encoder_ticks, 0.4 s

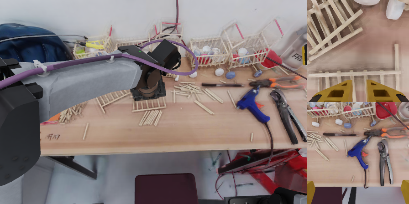R joints -13 77 97 -83 -6 -12, 276 -358 296, 46 0 -89, 0 -100 0, 93. L joints -45 124 94 -44 -13 -48, 361 -1 37, 35 -3 -93, 7 -100 6, 11. Camera 53 5 544, 47 -4 -88, -4 -100 2
1897,2924,3148,1109,1978,1916,93,1534,3461,3121,1547,1895,1502,11

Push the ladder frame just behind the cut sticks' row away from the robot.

1897,2924,3148,1109,1978,1916,93,1538,3487,3133,1503,1928,1507,10
